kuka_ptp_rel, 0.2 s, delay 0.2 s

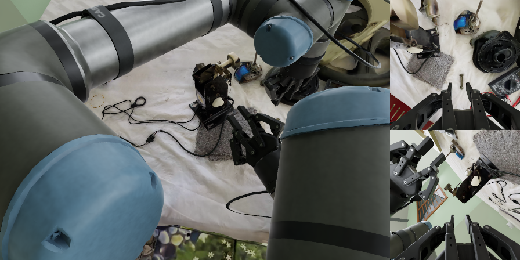R joints -6 -133 -147 100 43 136, 373 -10 194, 81 59 -3, -44 57 -70, 29. L joints -125 -123 -76 -78 90 -70, 475 -117 122, -7 7 -99, 57 -81 -10, 36. Camera 72 4 742, 42 12 -90, 14 -99 -7

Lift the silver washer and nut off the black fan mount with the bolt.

END
